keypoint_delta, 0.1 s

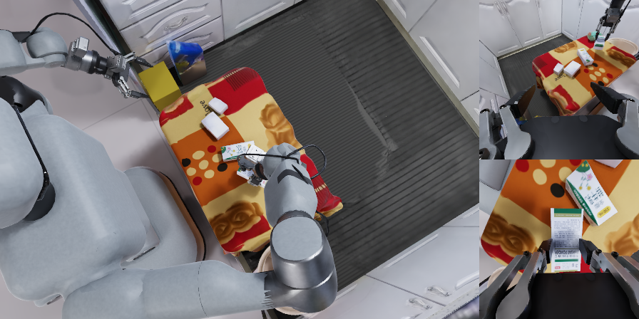R 48 1098 183, -16 98 8, 45 0 89, 46. L -285 972 460, 78 62 -5, -6 0 -100, 100. Camera 1700, 0 98 21, 100 0 0

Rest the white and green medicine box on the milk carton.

R489496528510499493486499493 L500500500
